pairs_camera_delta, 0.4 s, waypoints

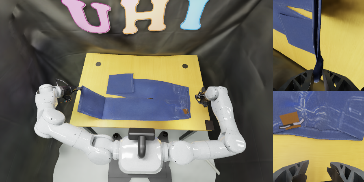R 501 67 1204, -6 23 97, 1 -97 23, 30. L -441 -19 1180, 50 -13 86, -82 24 52, 9. Camera 1266, 1 -47 -88

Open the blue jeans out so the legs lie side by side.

R: position x=+0 y=+0 z=+0 rotation rx=+0.1 ry=+0.0 rz=+0.0 grip=+1 | L: position x=-39 y=+67 z=+127 rotation rx=+0.2 ry=-13.7 rz=+7.0 grip=-9
